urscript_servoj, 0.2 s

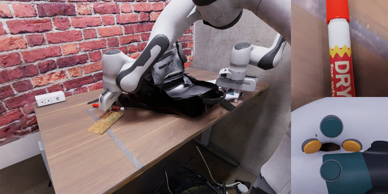R joints 135 -24 -138 -153 -82 150 13, 354 -219 38, 5 -24 -97, 96 28 -2, 78. L joints -14 57 29 -93 -55 149 59, 690 403 26, 24 -2 -97, 54 -83 15, 31. Camera 36 715 377, 71 -58 -40, -63 -77 0
servoj([2.3594, -0.4142, -2.4017, -2.6703, -1.4324, 2.6245, 0.2292]) # right
rq_move(0) # right
servoj([-0.2440, 0.9879, 0.5062, -1.6146, -0.9588, 2.5919, 1.0262]) # left
rq_move(153) # left

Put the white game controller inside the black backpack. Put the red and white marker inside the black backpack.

servoj([2.3735, -0.4365, -2.4160, -2.6590, -1.4906, 2.6149, 0.2971]) # right
servoj([-0.2187, 1.0258, 0.4841, -1.5655, -0.9858, 2.6186, 1.0286]) # left
rq_move(151) # left
